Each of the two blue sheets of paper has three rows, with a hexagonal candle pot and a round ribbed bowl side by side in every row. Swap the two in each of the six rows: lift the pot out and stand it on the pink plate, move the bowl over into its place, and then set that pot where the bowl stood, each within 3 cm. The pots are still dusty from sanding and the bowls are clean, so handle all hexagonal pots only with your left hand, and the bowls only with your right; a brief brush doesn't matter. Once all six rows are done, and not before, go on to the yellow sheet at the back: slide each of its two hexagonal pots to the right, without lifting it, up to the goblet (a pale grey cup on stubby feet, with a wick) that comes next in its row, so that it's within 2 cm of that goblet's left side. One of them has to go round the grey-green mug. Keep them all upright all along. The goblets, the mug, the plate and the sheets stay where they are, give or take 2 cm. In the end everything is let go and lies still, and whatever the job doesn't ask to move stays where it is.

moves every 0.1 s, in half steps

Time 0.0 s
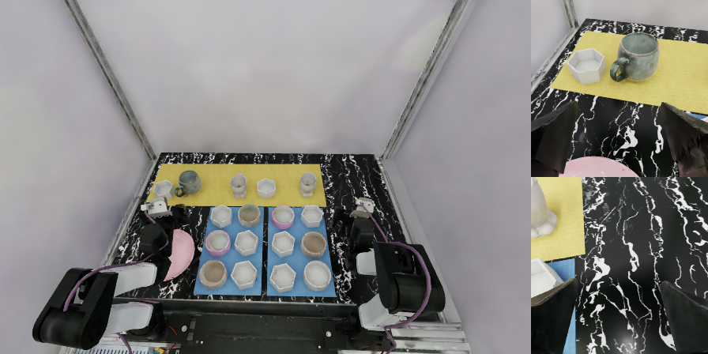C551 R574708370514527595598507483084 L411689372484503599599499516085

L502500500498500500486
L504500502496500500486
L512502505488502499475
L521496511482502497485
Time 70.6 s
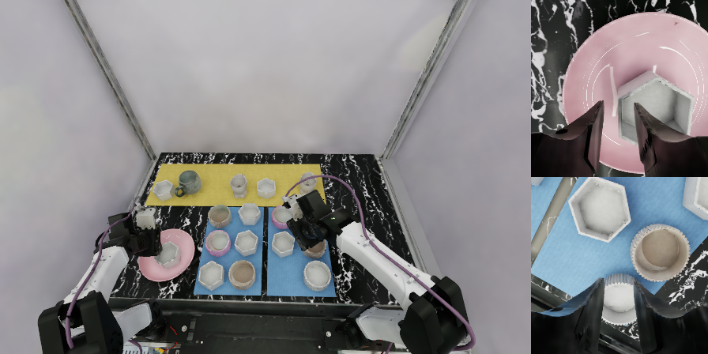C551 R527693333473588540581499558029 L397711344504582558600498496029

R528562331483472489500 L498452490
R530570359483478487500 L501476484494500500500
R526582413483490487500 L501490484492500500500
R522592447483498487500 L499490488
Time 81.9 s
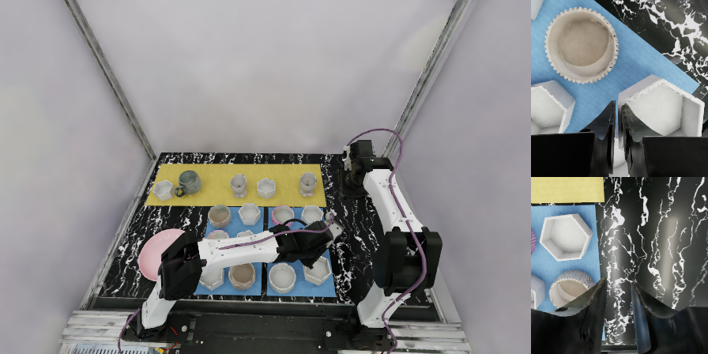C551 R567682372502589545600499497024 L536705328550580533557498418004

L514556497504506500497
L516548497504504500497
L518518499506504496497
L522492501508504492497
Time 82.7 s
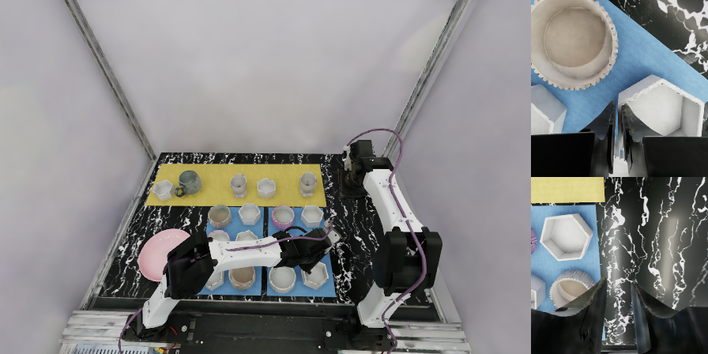C551 R567682372502589545600499497024 L536714328549581532556499417004

L516482499506504496497
L512484499504502496497
L508486500
L508486504
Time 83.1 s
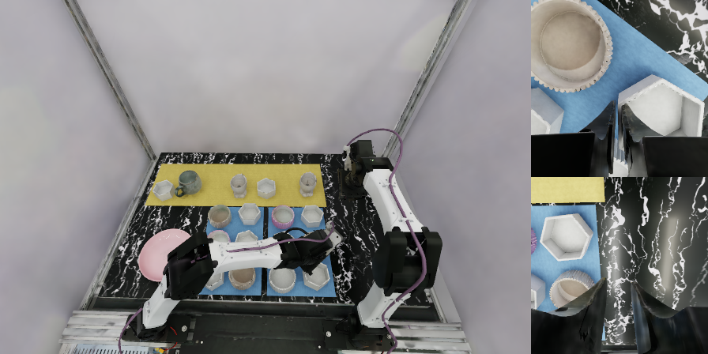C551 R567682372502589545600499497024 L537714327550580532555499416004

L506486506
L504488506
L504488504
L502490504
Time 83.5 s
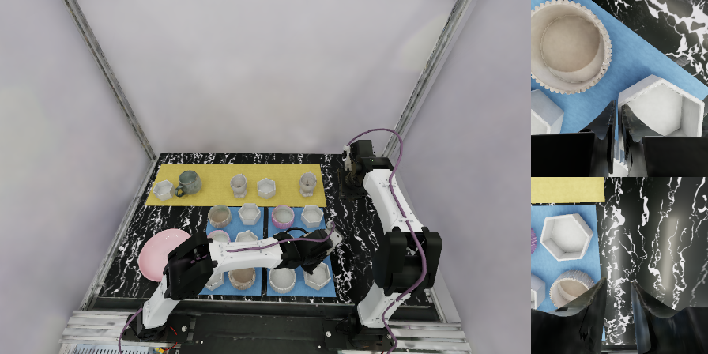C551 R567682372502589545600499497024 L537713327551580532555499416004

L500492504
L500494504
L498496502
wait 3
L500502500
L500508500
L502514502
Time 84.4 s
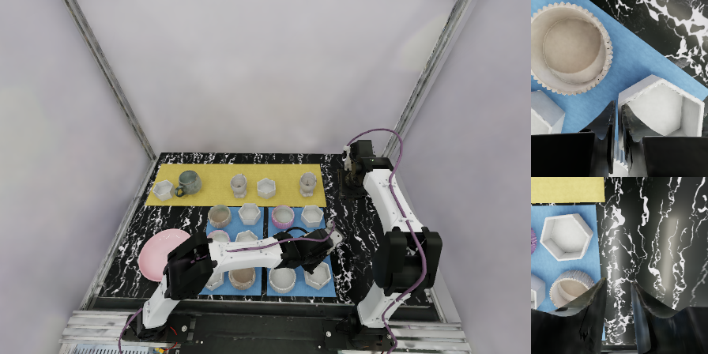C551 R567682372502589545600499497024 L538713327551579533555499416004

L504522504
L504528504
L502538502
L500544500
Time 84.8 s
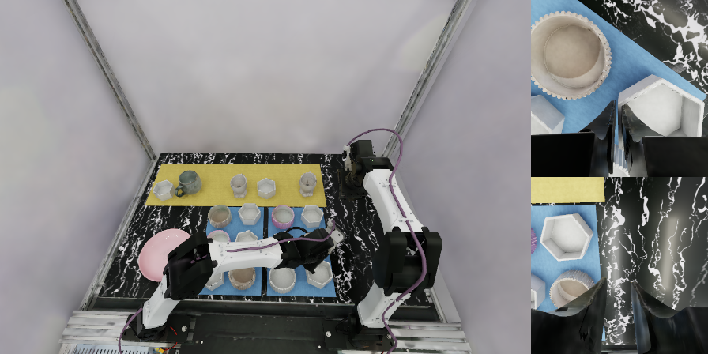C551 R567682372502589545600499497024 L539712328554578534555498416004

L498552500
L494554498498502508514
L490556496498502510509
L488554495496502510508
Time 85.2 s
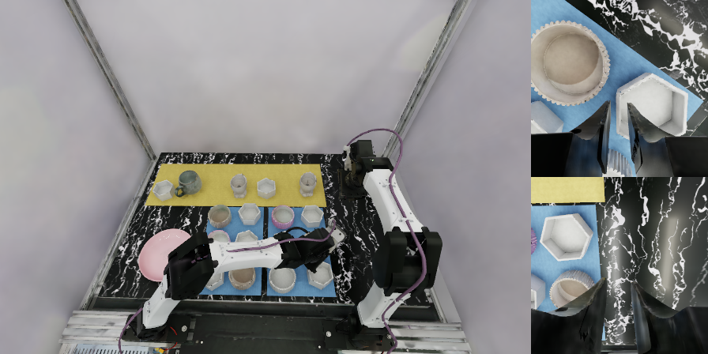C551 R567682372502589545600499497024 L541711328556576534555498416014

L484554495497500512500
L482556495497500512500
L482558493497502514500
L482554495497500514500
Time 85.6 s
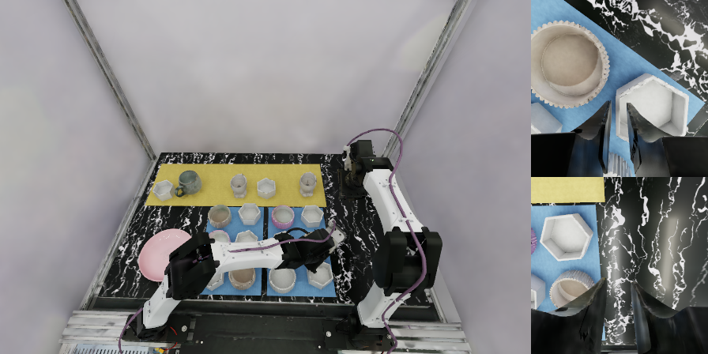C551 R567682372502589545600499497024 L541712329555576534555498416013

L482540495497500512511
L486516495498500508511
L484464497500500504509
L484424495
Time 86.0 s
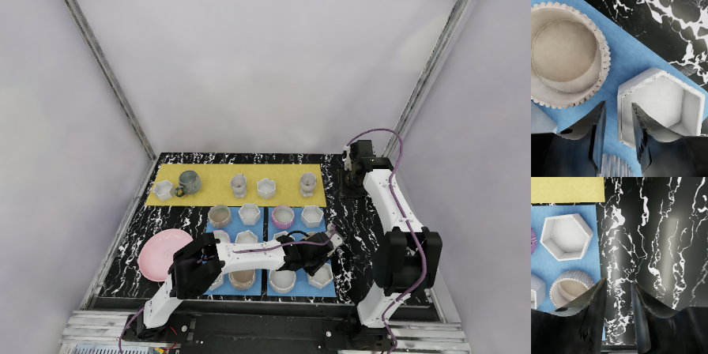C551 R567682372502589545600499497024 L539718328552579533555499416024

L480394495
L484358495
L486352509504504490505
L483366519503506488505
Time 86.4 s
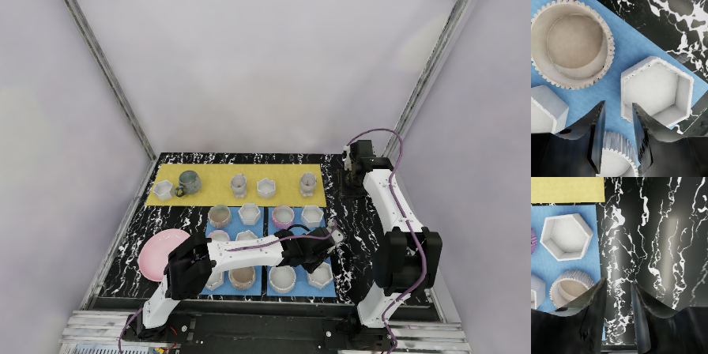C551 R567682372502589545600499497024 L537709327549581533554501416027

L453398558501518488506
L426422595498530490500
L398446633494540490500
L388460647494548490500
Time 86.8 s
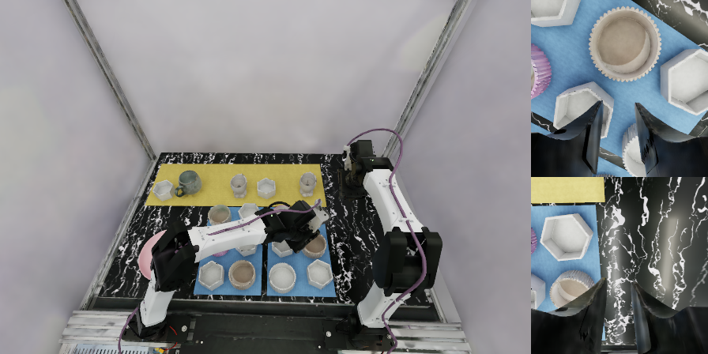C551 R567682372502589545600499497024 L525703344553580527548498412031

L413482610493550488500
L441500565496550490500
L477516513496542492500
L501534480494534494500
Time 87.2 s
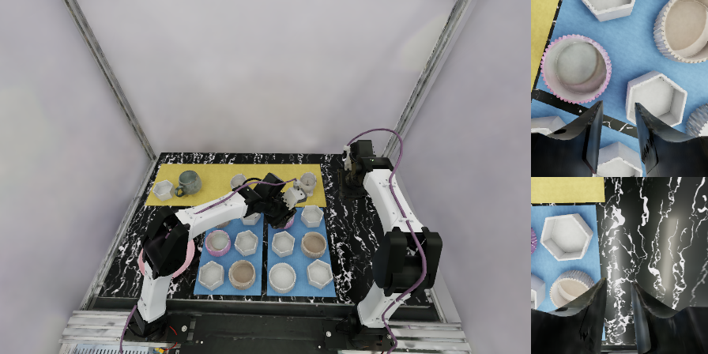C551 R567682372502589545600499497024 L513703360558579519535497406031

L509532474494524496500
L509524482494514496500
L511504487496510494500
L514492491498508492500
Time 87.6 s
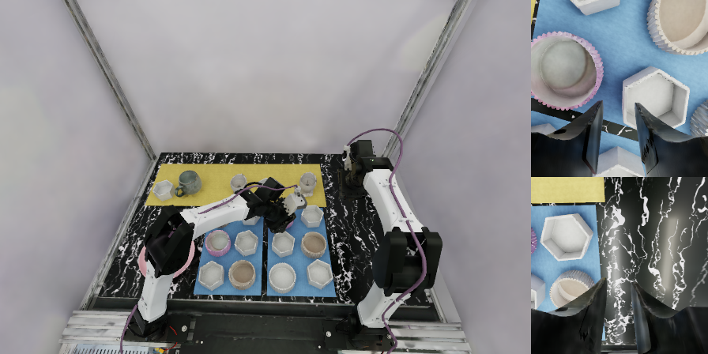C551 R567682372502589545600499497024 L513708359558580515530496405031

L512490489498508494500
L510492490498506494500
L508492490496506494500
L508492490496506494500
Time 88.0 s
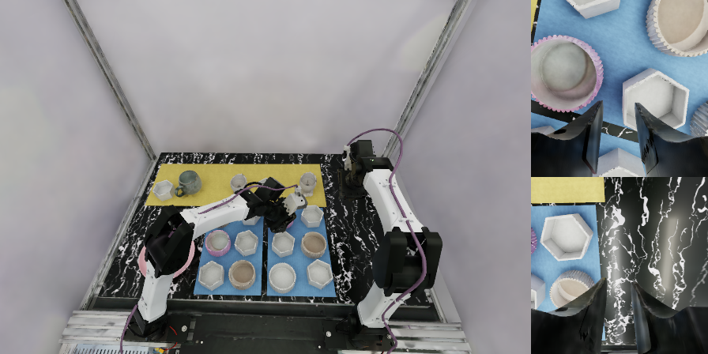C551 R567682372502589545600499497024 L514708359559579514529495404031

L508492490496504496500
L504494492
L502494496
L502494498
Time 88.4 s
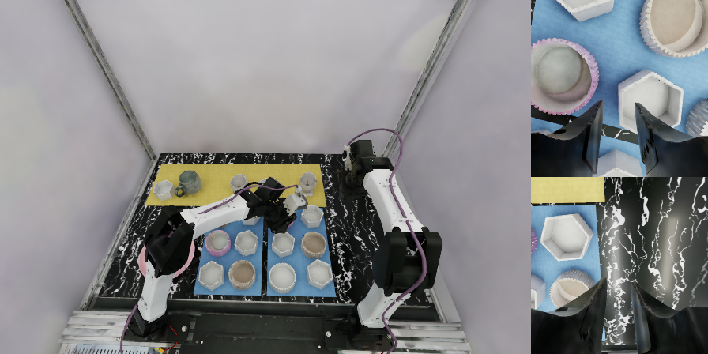C551 R567682372502589545600499497024 L514708358560579512528494404031

L502496498
L500496500
L500496500
L500496500
hold
L500496500
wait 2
L500496500
L500496502
L500496502
L500496502
L500496502
L502496502
L500496502
L500504502504500498500
L500514502504500496500
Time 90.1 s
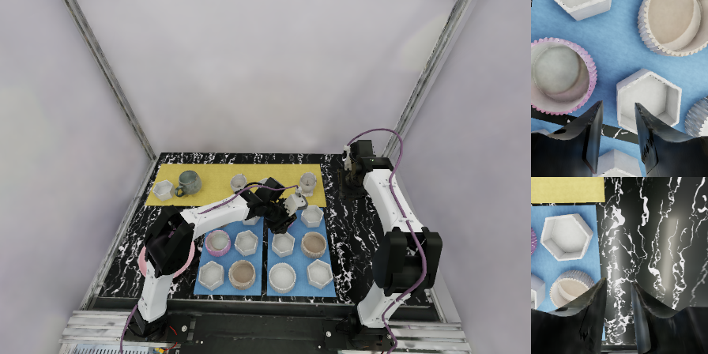C551 R567682372502589545600499497024 L514708357560579512527493404031

L502542502510500492500
L500570498514500489500
L500568498514500489500
L508542506515500487500
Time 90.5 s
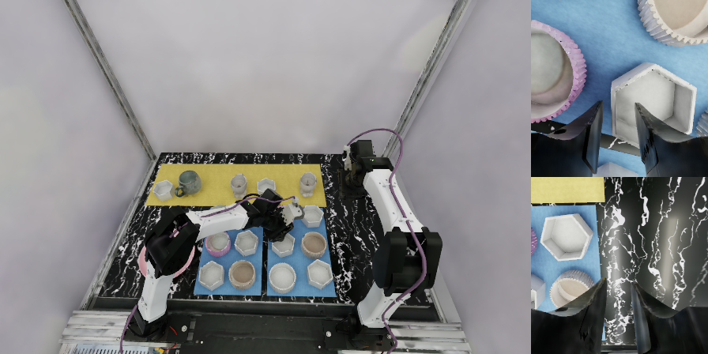C551 R567682372502589545600499497024 L512719355560579512527494404031

L519508517515498485500
L517498519513498487500
L507504512508498492500
L500510506506498496500
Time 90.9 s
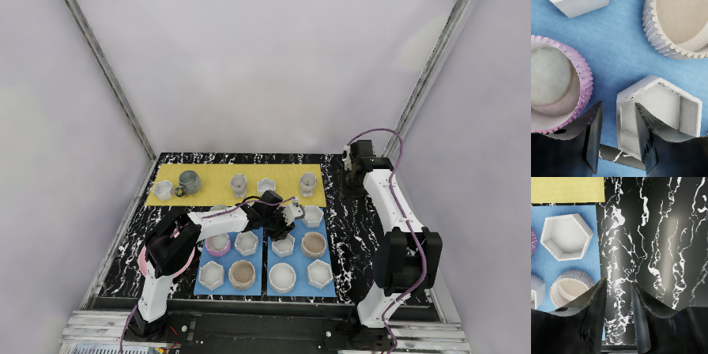C551 R567682372502589545600499497024 L515718357565575516527498404031

L496512502504498498469
L496510500502498500469
L496508500502498500480
L496508500
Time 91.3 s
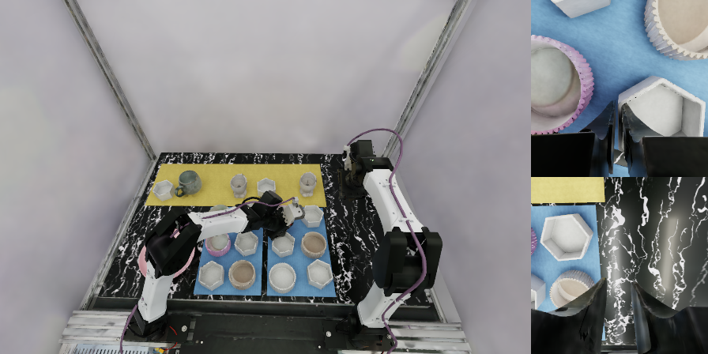C551 R567682372502589545600499497024 L515719357565574517527498404004

L496508500
L496508500
L496508500
L496508500
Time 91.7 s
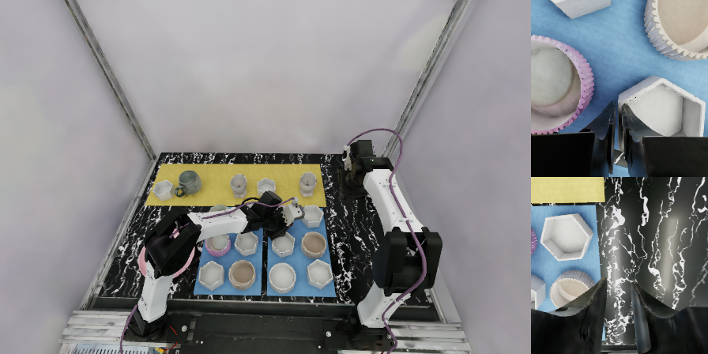C551 R567682372502589545600499497024 L515719357566573517527499404004

L496494500
L496478500
L496420500500500498497
L498364500
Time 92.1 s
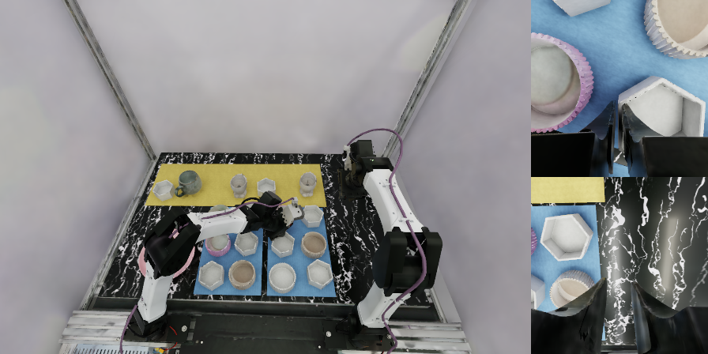C551 R567682372502589545600499497024 L514718356564575517527498404004

L500326500502500494497
L508300508505500488497
L498338504505500488497
L484396495500498494497
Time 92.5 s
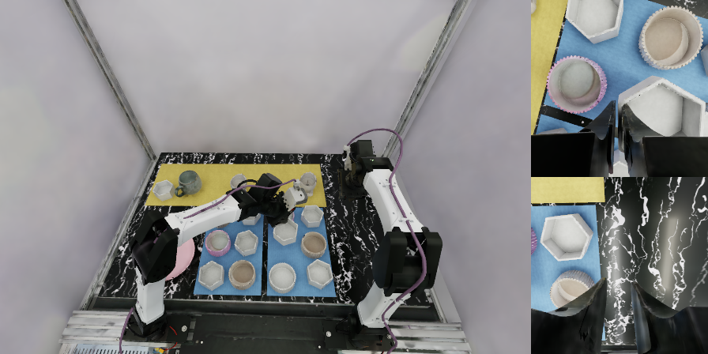C551 R567682372502589545600499497024 L516694358568570520527501404004

L437436485496486498497
L399444482494476496497
L349456483498460494497
L320462494502450492497
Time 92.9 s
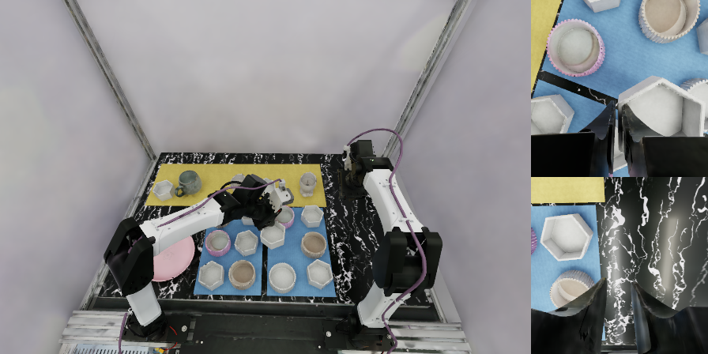C551 R567682372502589545600499497024 L500691353565572525537498407004

L308474501504442494497
L312486504504442494497
L314492504504440496497
L312492502502442498497
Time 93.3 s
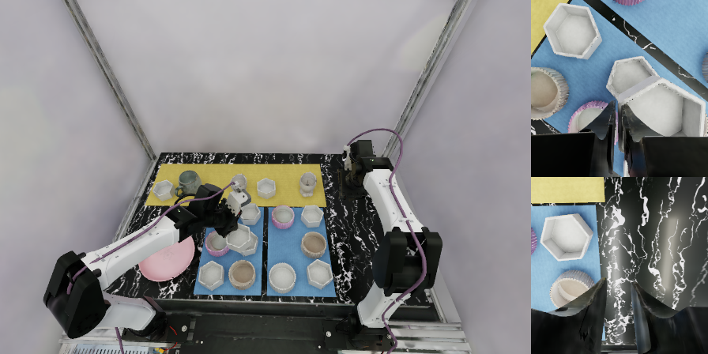C551 R567682372502589545600499497024 L469691351555572543563499422004

L310494498502442498497
L308500495498442500497
L305514485494444502497
L307522477490448502497
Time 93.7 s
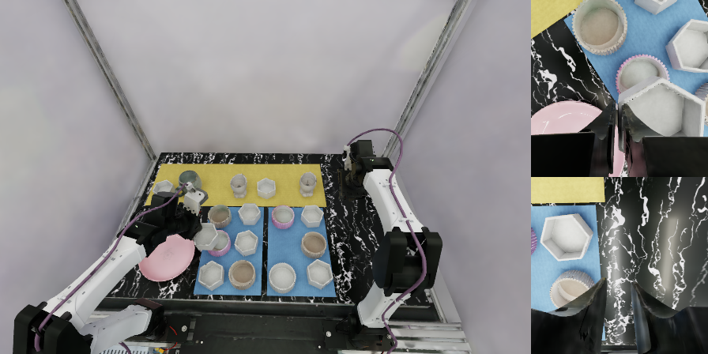C551 R567682372502589545600499497024 L441690352540570559583500444004

L313524474490452502497
L321522472492458500497
L343526473494466498497
L361528474496474498497
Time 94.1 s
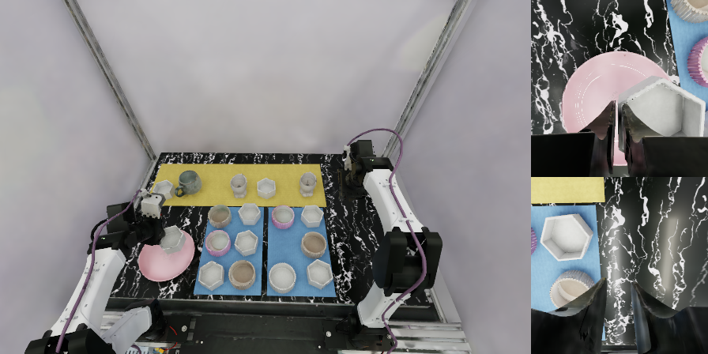C551 R567682372502589545600499497024 L405695348514572568598501479004

L413544482496488496497
L454556490
L492576500500510496497
L504582508504512496497
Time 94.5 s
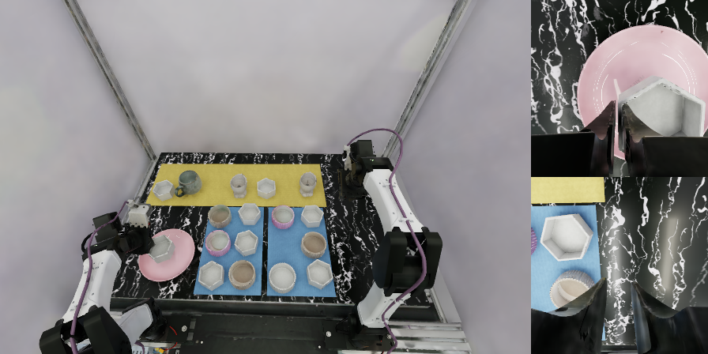C551 R567682372502589545600499497024 L397706344511576565599499485004

L503568514506508498497
L497552522508508500497
L495526526512506499497
L495512526512506501497
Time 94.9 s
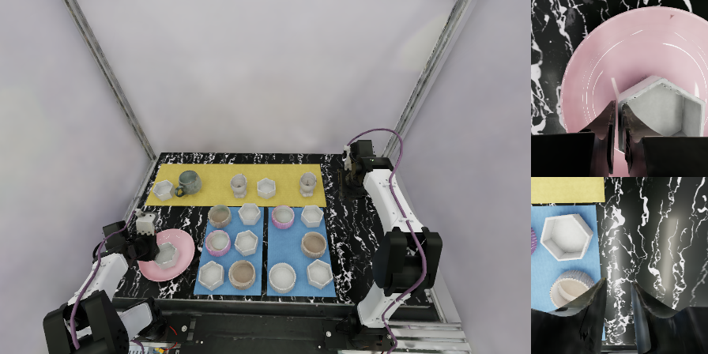C551 R567682372502589545600499497024 L397716344511576564599498484004

L497500522510506500497
L499494518508506498497
L501494514506506498497
L502494510504506496497
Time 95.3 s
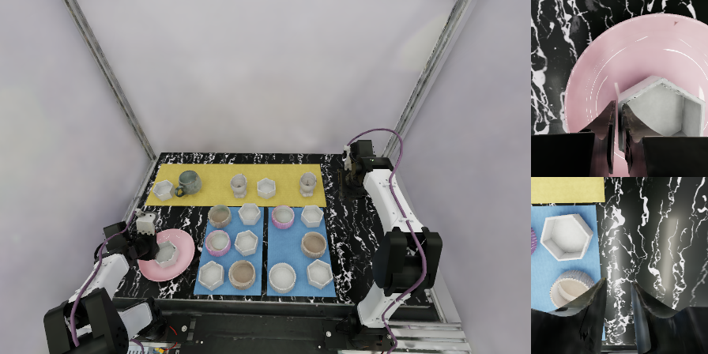C551 R567682372502589545600499497024 L396716345511575566599500484004

L502496508502506496497
L504496506502506496497
L502496506
L502492508
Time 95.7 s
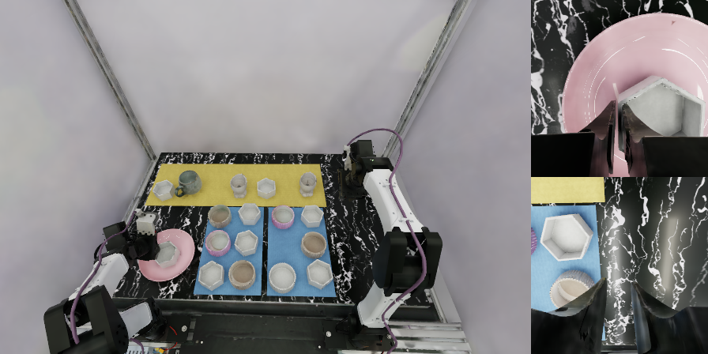C551 R567682372502589545600499497024 L397717345513574566598498482004

L500492508
L498492506
L498492506
L496492506
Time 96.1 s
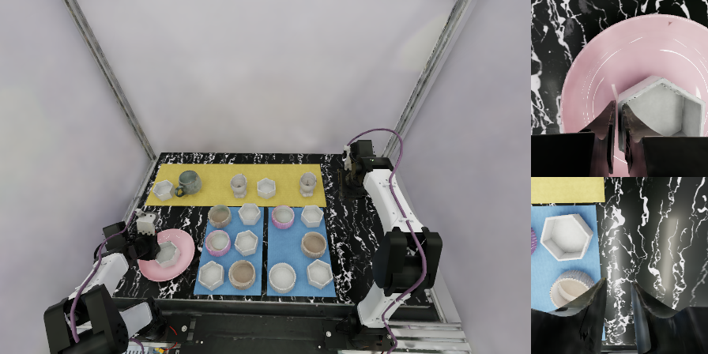C551 R567682372502589545600499497024 L397717346514574566598498481004

L496492506
L498496502
hold
hold
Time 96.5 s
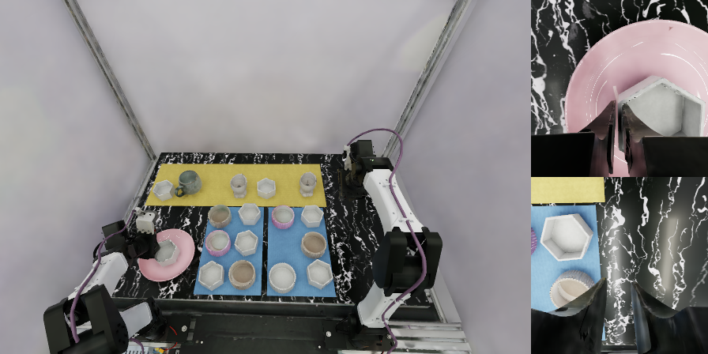C551 R567682372502589545600499497024 L397716346514573567598498481004

hold
R490502494500496500500 L500506498
R481502487500494500500 L500510498
R442514459496480500500 L500514498
R407526428492466500500 L500520498
R365546400486452499500 L502520496498498500514
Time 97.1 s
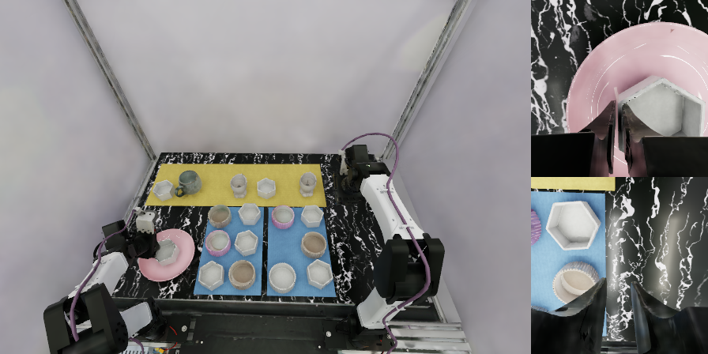C551 R560684366499590544600499505024 L396716347514573567598499481004

R347558389484444499500 L502518494498498500509
R349572389484444497505 L504514490498498498520
R357586392484446497505 L505512486496498498511
R394590421488460497506 L505486484496500498513
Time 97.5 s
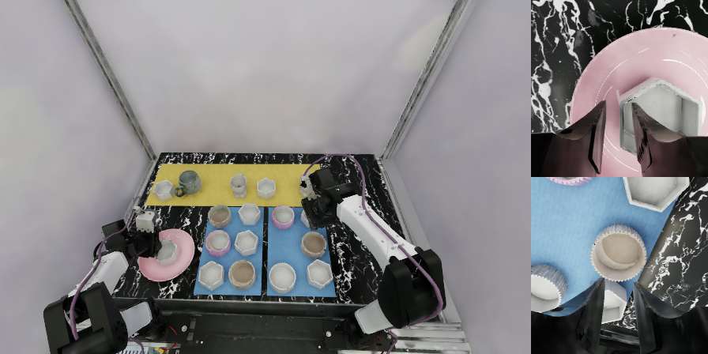C551 R537693348488593535593499536028 L396715348513572568598500481025

R425588445492474496500 L505458484498500496505
R463578478494490498500 L503444484498500496505
R482570495 L503440488
R492552500 L507472482494502496500
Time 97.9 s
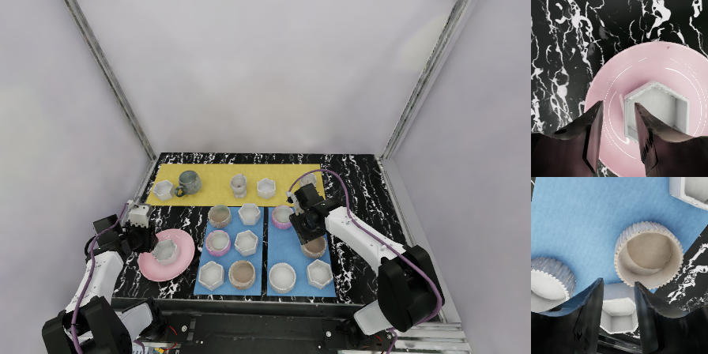C551 R531703344485594532590500543030 L395705349512569572598501482030

R494542498494502496500 L513502475490502494500
R494530494494502496500 L511516473490502494500
R496524492494502496500 L509516480492502496500
R496522490494502496500 L507512482492500498500
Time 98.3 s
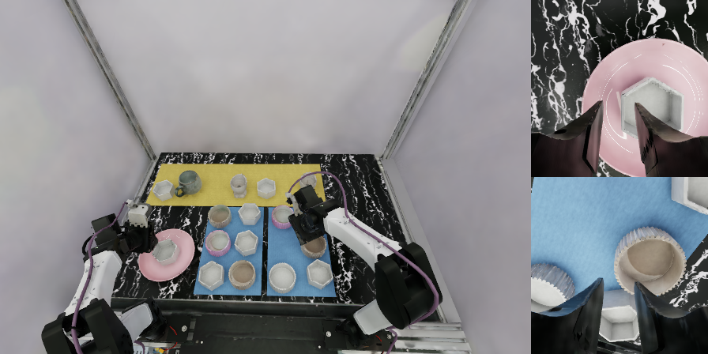C551 R530705345485593532590500543030 L395705348514570570598499481030

R498522490492500496500 L507512484494502498500
R499522488492500496500 L505512486494500498500
R504518490494500496500 L504510490
R504508492 L504510492
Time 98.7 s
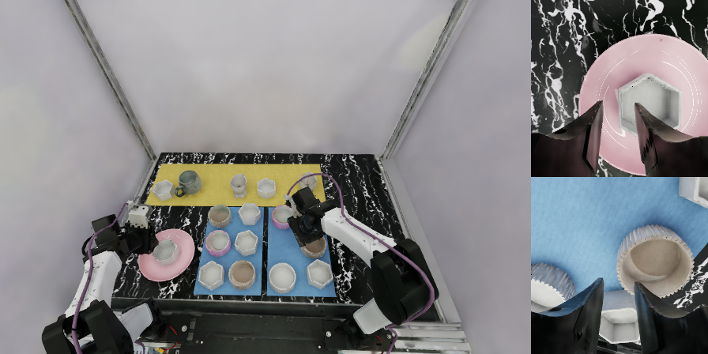C551 R530708343486595529590500543030 L396705347514571569598499481030

L502508494
L502508496
L502506496
L500506498
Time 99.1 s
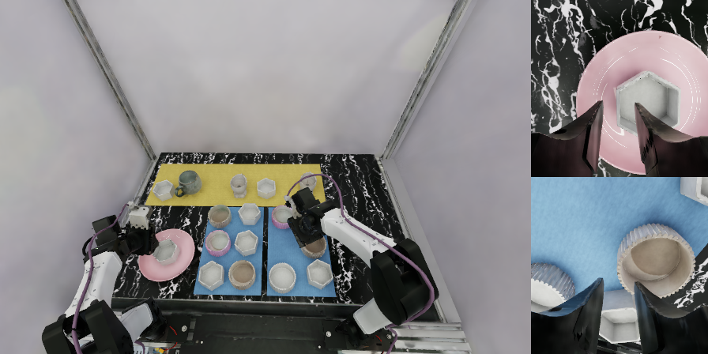C551 R530708343486595529590500543030 L396706346515572568598498481030

hold
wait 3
R500506500
R500514502504500502500
R500542502508500504500
